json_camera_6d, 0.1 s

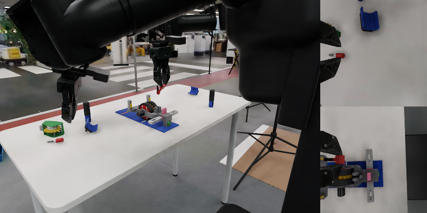R 11 -100 963, 6 94 33, -71 28 -65, 17. L -328 46 778, -19 88 45, 4 46 -89, 23. Camera 403, 0 -94 -34
{"right": {"position": [0.011, -0.100, 0.963], "rotation": [0.705, 0.193, -0.682, -0.706, 0.276, -0.652], "gripper": 0.017}, "left": {"position": [-0.328, 0.046, 0.778], "rotation": [0.982, 0.149, 0.118, 0.037, 0.460, -0.887], "gripper": 0.023}}

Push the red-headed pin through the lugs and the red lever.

{"right": {"position": [0.005, -0.091, 0.932], "rotation": [0.721, 0.128, -0.681, -0.686, 0.271, -0.675], "gripper": 0.000}, "left": {"position": [-0.339, 0.057, 0.782], "rotation": [0.969, 0.217, 0.119, 0.018, 0.416, -0.909], "gripper": 0.025}}
